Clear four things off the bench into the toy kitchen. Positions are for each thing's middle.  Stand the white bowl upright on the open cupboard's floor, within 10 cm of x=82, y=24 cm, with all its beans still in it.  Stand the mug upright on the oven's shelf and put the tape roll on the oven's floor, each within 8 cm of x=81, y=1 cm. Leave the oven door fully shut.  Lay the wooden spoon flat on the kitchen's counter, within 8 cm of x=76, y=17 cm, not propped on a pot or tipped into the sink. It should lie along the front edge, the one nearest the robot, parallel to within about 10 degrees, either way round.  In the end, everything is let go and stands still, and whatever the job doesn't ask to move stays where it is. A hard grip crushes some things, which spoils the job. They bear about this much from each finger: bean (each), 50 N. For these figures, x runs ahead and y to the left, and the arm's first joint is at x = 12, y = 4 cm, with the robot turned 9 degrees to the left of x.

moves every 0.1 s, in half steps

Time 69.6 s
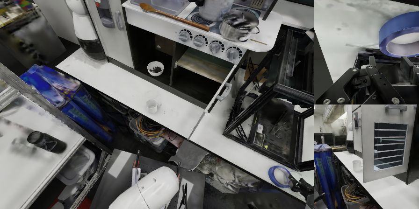C559 R670702263522570568405500531044e546620192

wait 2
R504510498
R508518498
R513534499
R517544504
R518548510
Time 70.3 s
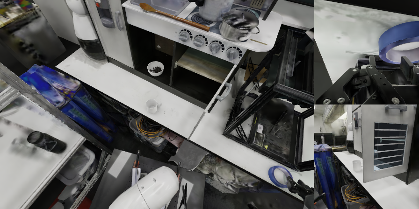C559 R670706262521572566405499531044e547621192

R519548515
R521540515
R521532512
R522522510502496497500
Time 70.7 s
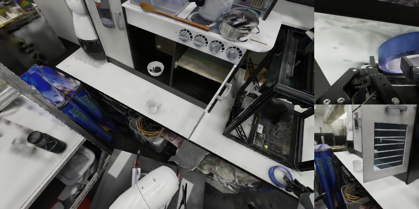C559 R670711263521572567405498532044e548623193

R522514508502496497500
R522510508502496497460
R519510508502496497460
R517512507502496497460
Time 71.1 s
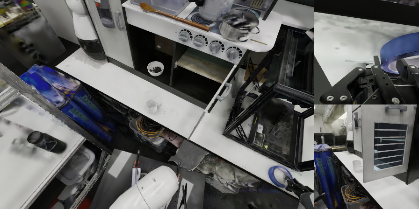C559 R671711263522571567405499532027e549623193

R514512507502496497469
R509510504501496498478
R504508501500496500484
R498508499500496500484
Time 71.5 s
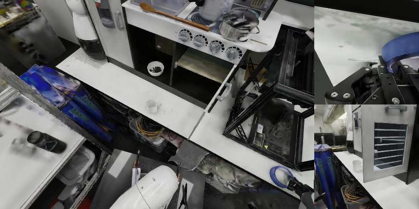C559 R673711264522570568405500531016e550625194

R494508498500498500484
R493508500
R493508500
R493508500
R493508500
R488498496
R485488494
R471458485
R460428477
R448400469
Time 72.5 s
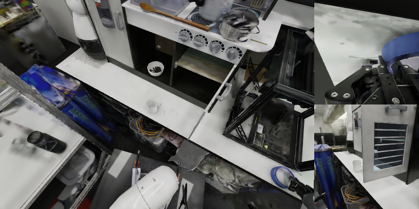C559 R673708263523569569405500531016e549624193

R439382465
R440396471495498504490
R442420482494500505490
R453450494495500507490e461450490
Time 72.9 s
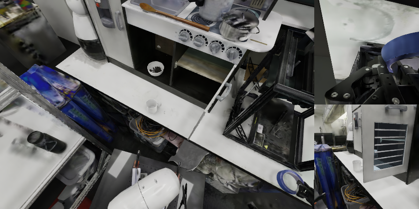C559 R669695258523569568404503529016e542618189

R461470504497502508490e473466493
R467482506500502507490
R472486505500504507490
R474486502498504506490
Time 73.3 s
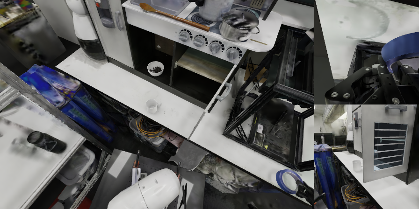C559 R667694258522570568404502529016e541617188

R477484501498504506490
R480484501
R485488497
R489494498
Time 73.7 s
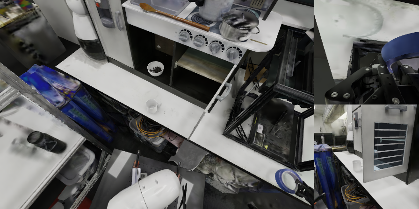C559 R665692259521570568405500530016e539615188

R496500499
R500502500
R504502501
R506502499
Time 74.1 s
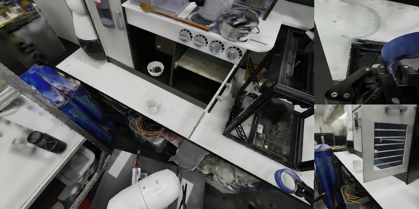C559 R664692258521571567405499530016e538614188

R506502499
R506502499
R506502499
R506502499
R506502499
R506502499
R506502499
R504502501
R505502503
R504500505
R504500505
R493490510
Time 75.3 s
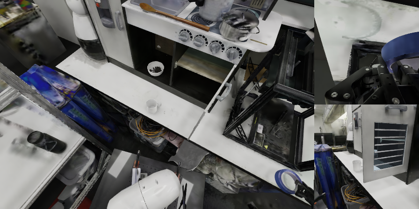C559 R664692258521571567405500531016e538614188

R484478513
R457448526506500499490
R429420539507500500490
R402394547509502501490
